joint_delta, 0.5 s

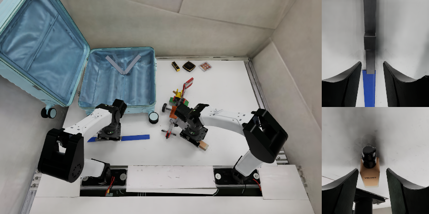R joints 46 97 58 -54 1 -7, 164 -147 25, -3 -6 -100, 80 -60 2, 49. L joints -17 81 43 -59 -20 -111, 194 279 29, -1 36 -93, 100 6 2, 38. Camera -115 39 850, 51 0 -86, -1 -100 -1

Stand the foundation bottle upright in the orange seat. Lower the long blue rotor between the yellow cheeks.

R498516490507496503501 L501513492511500499499
